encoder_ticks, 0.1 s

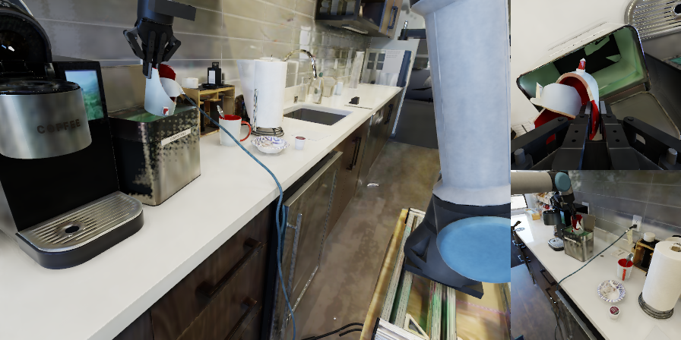R joints -178 -69 69 -104 -89 196, 694 167 310, 23 2 -97, 22 97 8, 7. Camera 124 636 378, 45 -79 -41, -85 -52 6
28,1265,2835,868,1034,4274,7

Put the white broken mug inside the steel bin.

31,1292,2822,886,1030,4277,0
